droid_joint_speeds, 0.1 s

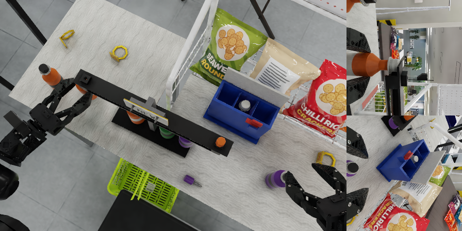R joints -82 -90 90 -135 -82 36 -2, 416 -205 209, 51 49 -71, 70 -72 1, 61. L joints 36 47 -3 -88 47 -44 -15, 384 398 118, 96 -27 -2, -27 -96 0, 46. Camera 208 27 975, 23 12 -96, 46 -89 0

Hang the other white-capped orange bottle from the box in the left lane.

[0.00, 0.00, 0.00, 0.00, 0.00, 0.00, 0.00, 0.34, 0.00, -0.01, -0.01, -0.03, -0.03, 0.01, 0.03, 0.62]
